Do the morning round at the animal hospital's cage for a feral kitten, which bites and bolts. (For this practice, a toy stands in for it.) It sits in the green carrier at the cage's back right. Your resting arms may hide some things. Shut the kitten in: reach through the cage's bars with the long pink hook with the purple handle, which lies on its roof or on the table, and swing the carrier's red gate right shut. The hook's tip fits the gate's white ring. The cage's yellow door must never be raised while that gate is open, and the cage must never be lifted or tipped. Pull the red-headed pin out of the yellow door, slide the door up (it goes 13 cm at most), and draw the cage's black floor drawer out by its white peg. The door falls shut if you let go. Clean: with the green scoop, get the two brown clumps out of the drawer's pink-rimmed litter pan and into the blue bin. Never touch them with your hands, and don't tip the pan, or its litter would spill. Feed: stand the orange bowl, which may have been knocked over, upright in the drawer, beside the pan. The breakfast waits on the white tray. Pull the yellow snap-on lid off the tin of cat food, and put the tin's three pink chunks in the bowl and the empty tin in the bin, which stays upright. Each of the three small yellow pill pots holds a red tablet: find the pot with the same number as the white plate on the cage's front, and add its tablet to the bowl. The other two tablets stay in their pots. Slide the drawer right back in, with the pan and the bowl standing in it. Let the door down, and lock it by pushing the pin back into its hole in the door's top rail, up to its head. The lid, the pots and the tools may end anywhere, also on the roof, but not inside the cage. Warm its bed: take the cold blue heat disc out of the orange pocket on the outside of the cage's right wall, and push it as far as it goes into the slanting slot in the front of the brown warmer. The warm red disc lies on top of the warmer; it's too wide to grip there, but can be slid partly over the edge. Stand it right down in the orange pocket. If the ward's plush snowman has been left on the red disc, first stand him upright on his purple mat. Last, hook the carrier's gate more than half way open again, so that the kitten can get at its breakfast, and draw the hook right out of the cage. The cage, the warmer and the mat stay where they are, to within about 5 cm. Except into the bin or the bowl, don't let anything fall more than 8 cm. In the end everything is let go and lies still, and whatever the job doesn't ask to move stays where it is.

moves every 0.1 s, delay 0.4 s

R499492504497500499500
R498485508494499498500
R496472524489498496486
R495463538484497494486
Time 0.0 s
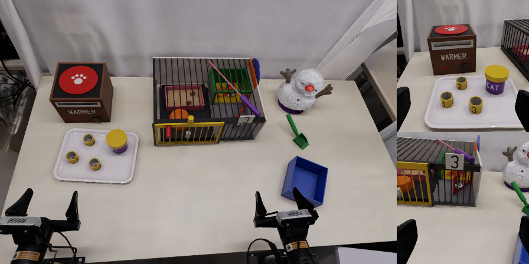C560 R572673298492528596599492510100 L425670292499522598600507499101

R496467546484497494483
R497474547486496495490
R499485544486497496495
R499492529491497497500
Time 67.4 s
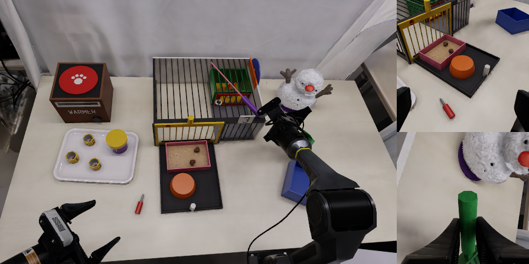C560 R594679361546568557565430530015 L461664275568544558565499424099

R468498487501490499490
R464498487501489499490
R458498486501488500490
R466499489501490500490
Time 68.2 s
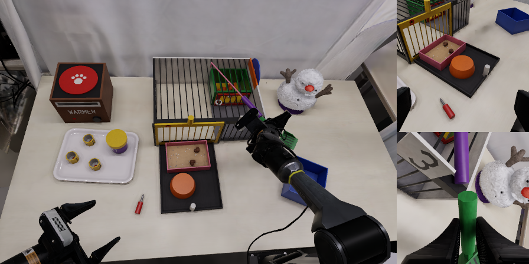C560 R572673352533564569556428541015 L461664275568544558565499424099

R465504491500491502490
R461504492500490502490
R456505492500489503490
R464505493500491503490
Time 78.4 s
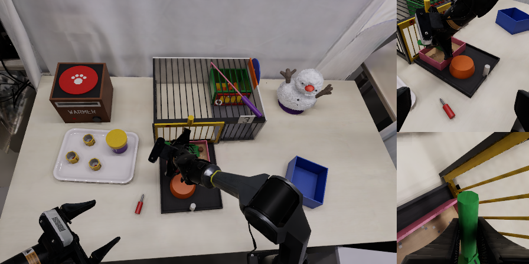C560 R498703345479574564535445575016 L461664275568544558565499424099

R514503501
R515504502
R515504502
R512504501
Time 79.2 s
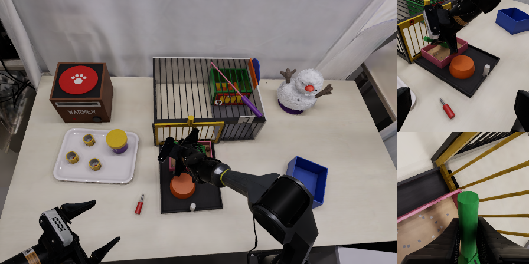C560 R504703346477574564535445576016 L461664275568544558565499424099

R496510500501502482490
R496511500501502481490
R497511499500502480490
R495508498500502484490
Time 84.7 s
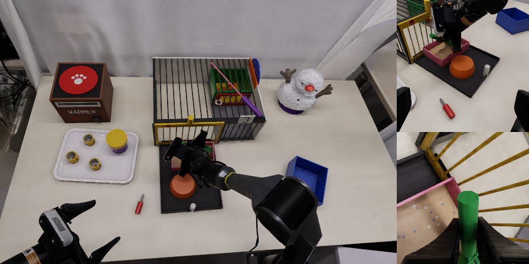C560 R510703346482572567543444571016 L461664275568544558565499424099

R497507500499501481490
R494503499499501486490
R491499498500501491490
R492498498500500496490
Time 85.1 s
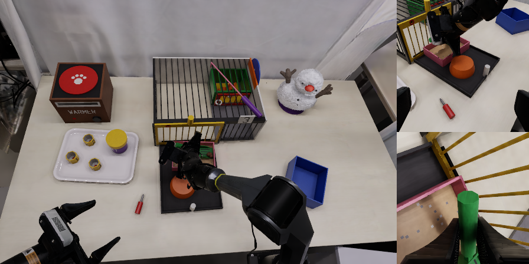C560 R508705345493573568534437570016 L461664275568544558565499424099

R491496498500500493490
R490494498500500488490
R490491498500500482490
R492490498499501479490
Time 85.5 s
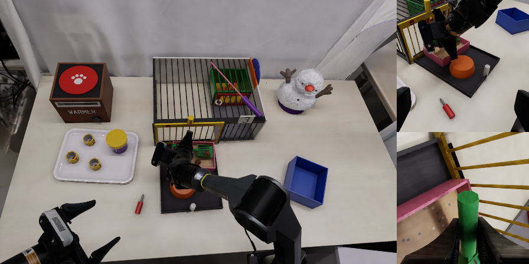C560 R506706345505573569525433570016 L461664275568544558565499424099

R497494498499501485490
R501498498499500492490
R502501498
hold
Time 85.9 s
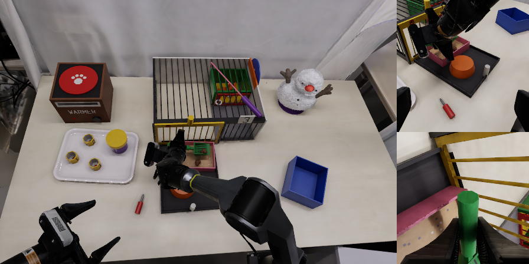C560 R502704345514571569516429569016 L461664275568544558565499424099

hold
hold
hold
R510500501499502500490
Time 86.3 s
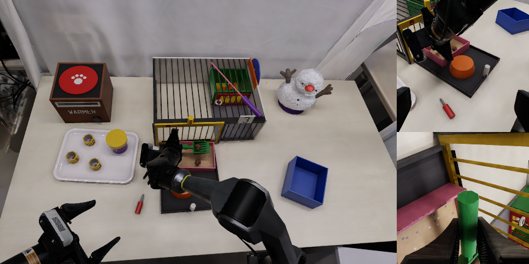C560 R501703345520569569509428569016 L461664275568544558565499424099

R519499502499504501490
R532496503498508502490
R541492504498510503490
R537492504499510503490
R538492503499510504490
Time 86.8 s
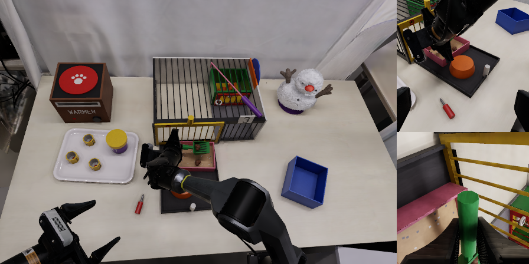C560 R501703344521569569509428569016 L461664275568544558565499424099

R539492503500510504490
R537493502500510504490
R538492502500510504490
R540492502500510504490
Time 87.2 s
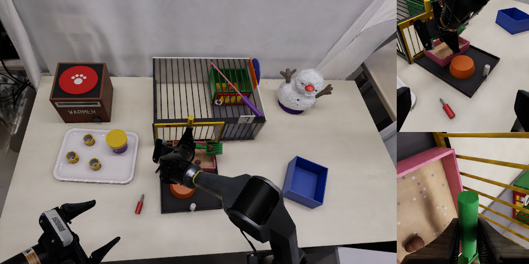C560 R514701346528571565515430570016 L461664275568544558565499424099

R537493501500510504490
R538493501501510505490
R539493500501511505490
R536494499501510505490
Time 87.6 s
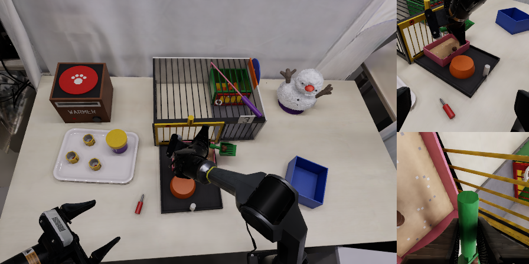C560 R526699347533572561524431568016 L461664275568544558565499424099

R538493499501510505490
R540493498502510506490
R536494498502510506490
R537494498503510506490
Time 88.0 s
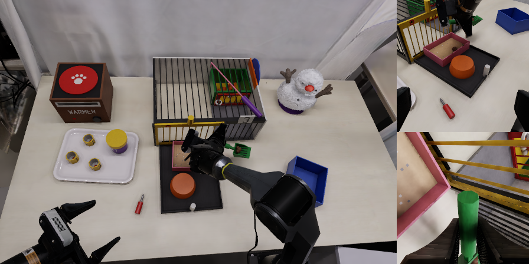C560 R539697347538573557533432565016 L461664275568544558565499424099

R539493497503510505490
R536493497503509505490
R538492497504510505490
R539492497504510505490
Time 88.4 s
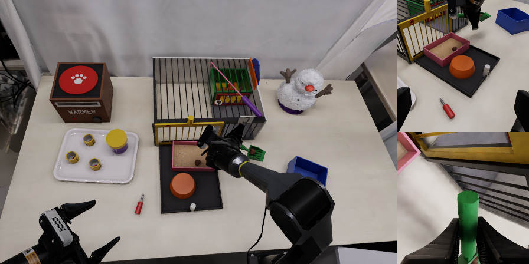C560 R551696347541574554542432561016 L461664275568544558565499424099

R536493497504509505490
R537492495505509505490
R539492494506510505490
R535492495506509505490
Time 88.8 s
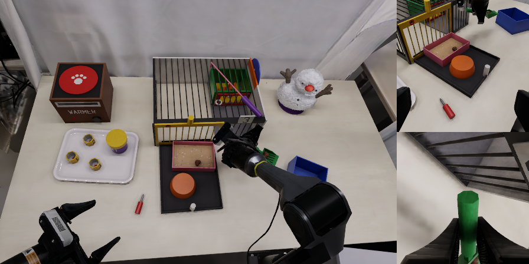C560 R564694346544575550552433553016 L461664275568544558565499424099

R536492494506510505490
R538491493506510505490
R535492493506509504490
R536491491507509505490
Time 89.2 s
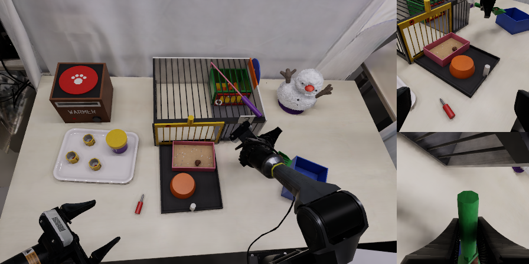C560 R577692344546575548561434544016 L461664275568544558565499424099

R536490489509509506490
R531490490508508505490
R520487492512503509490
R509483493516499513490
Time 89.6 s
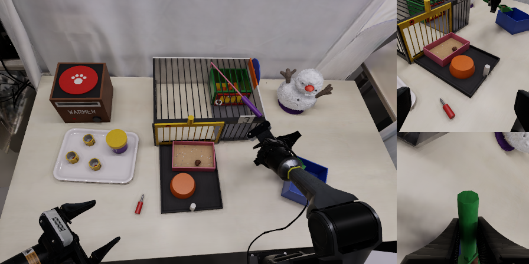C560 R589689342548574546568435533016 L461664275568544558565499424099

R504481492520496516490
R502481492522496516490
R504484491522497516490
R505485491522497517490
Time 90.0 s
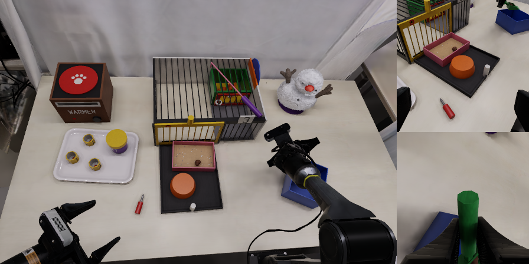C560 R599687338549574547574436523016 L461664275568544558565499424099

R506487490522498517490
R506487490522499517490
R507489490522500516490
R509489491522501516490
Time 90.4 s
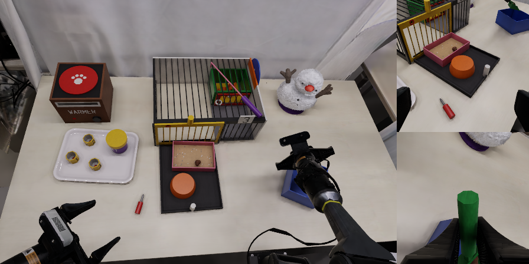C560 R602681335534568565585448510016 L461664275568544558565499424099

R510490491521502516490
R509492493518502515490
R507494494515502513490
R505497495512501511490
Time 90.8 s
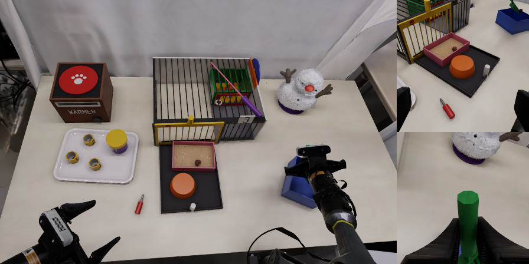C560 R606679330523559578593464500016 L461664275568544558565499424099

R504498496510501510490
R503499497509501509490
R503499497508501509490
R504499496508501509490
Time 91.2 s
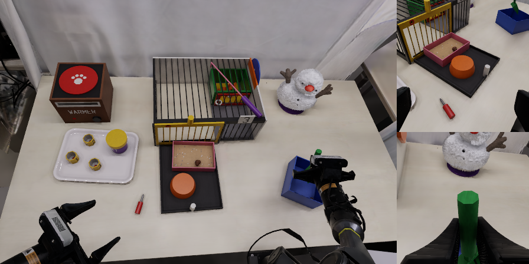C560 R611677327518548586597479491016 L461664275568544558565499424099

R502498497507501507490
R500498499505500505490
R498497501504500503490
R498497501503500502490
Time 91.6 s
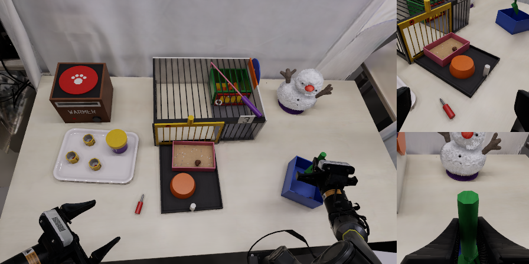C560 R613678326516543589599489487016 L461664275568544558565499424099

R498497501503500501490
R498497501503500501490
R499498501
hold
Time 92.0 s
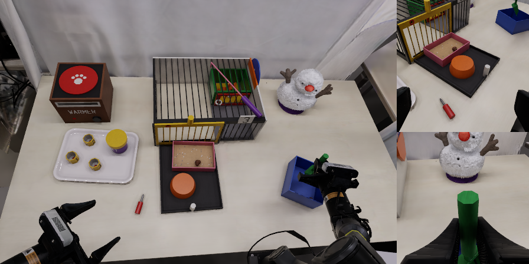C560 R614678325515541590599493486016 L461664275568544558565499424099

hold
hold
hold
R500486500
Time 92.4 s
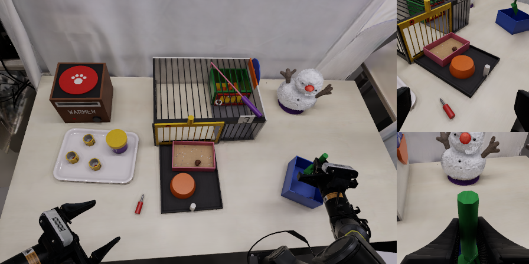C560 R613677325515539591599495486016 L461664275568544558565499424099

R500472500
R487474507499495499490
R474483513497491497490
R464493518496488495490
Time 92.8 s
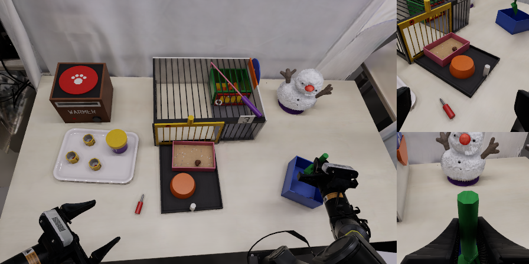C560 R613677325515539591599495486016 L461664275568544558565499424099

R474496514497491495490
R474496513497491495490
R470496514497490495490
R463496516497488494490
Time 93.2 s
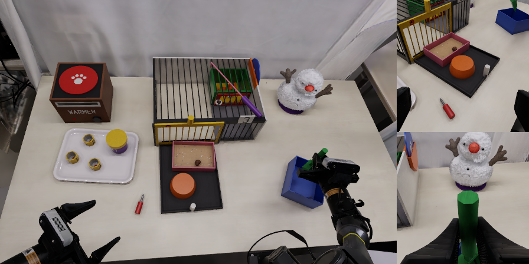C560 R608671327509540591600495492016 L461664275568544558565499424099

R460497516497487494490
R460497515497488493490
R460497515497489494490
R460498514496490494490
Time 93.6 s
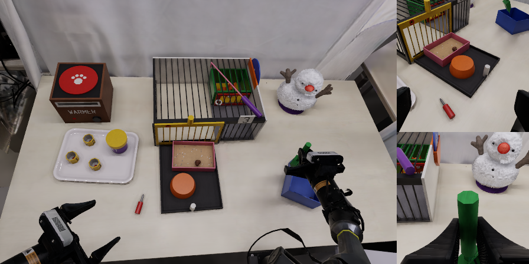C560 R597672331499543590599491505016 L461664275568544558565499424099

R460498513496490493490
R461500512496490493490
R461502511495491494490
R460504511495492494490
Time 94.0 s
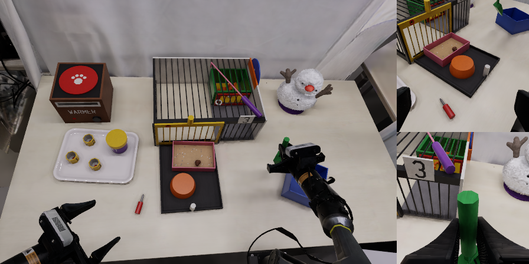C560 R582673335488548587597487521016 L461664275568544558565499424099

R460505511495492494490
R460505510495493493490
R460505510495493492490
R460505510495494491490
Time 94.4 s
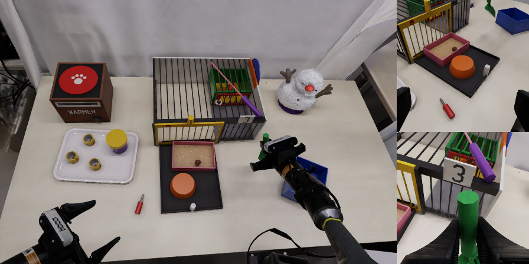C560 R569674338480553583593482533016 L461664275568544558565499424099

R460505509496495491490
R459505508497496491490
R459505508497496491490
R459505508498498492490
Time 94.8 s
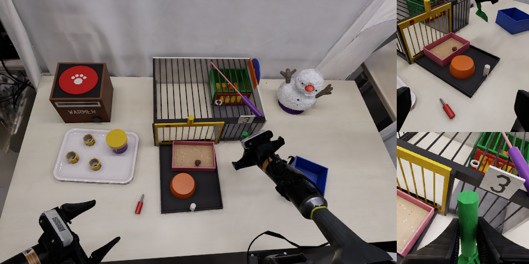C560 R553678340475560576587479545016 L461664275568544558565499424099

R459505508500498491490
R460504508500499491490
R459503507501499491490
R459502506502500491490
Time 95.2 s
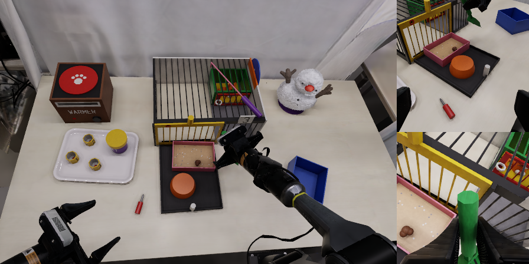C560 R539681341476567570581474553016 L461664275568544558565499424099

R460503505502501491490
R460503504503502492490
R460502503503502493490
R462502502503503494490
